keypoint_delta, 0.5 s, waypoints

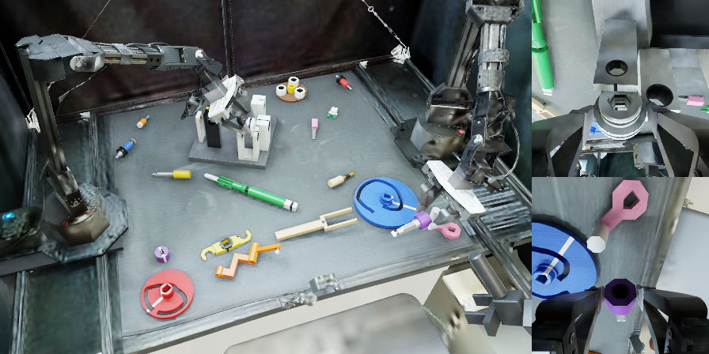R 353 787 585, -29 95 -11, 34 0 -94, 34. L -45 742 847, 52 84 -12, 16 4 99, 48. Camera 864, 0 74 67, 100 0 0

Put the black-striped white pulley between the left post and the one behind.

R500500500512500469489500532 L500508499499500493501501507
